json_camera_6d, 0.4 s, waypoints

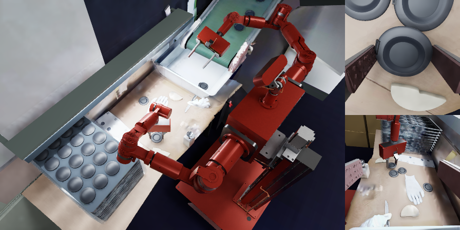R 129 -285 1275, -65 76 1, -74 -64 22, 94. L -91 125 1400, 0 54 84, 100 0 0, 67. Camera 1281, 0 -53 -85
{"right": {"position": [0.129, -0.285, 1.275], "rotation": [-0.170, -0.134, -0.976, -0.741, -0.636, 0.216], "gripper": 0.094}, "left": {"position": [-0.091, 0.125, 1.400], "rotation": [0.001, -0.844, 0.537, 1.000, 0.002, 0.002], "gripper": 0.067}}

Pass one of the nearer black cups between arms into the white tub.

{"right": {"position": [0.129, -0.285, 1.275], "rotation": [-0.170, -0.133, -0.976, -0.741, -0.636, 0.216], "gripper": 0.094}, "left": {"position": [-0.092, 0.112, 1.380], "rotation": [0.002, -0.844, 0.537, 1.000, 0.003, 0.001], "gripper": 0.057}}
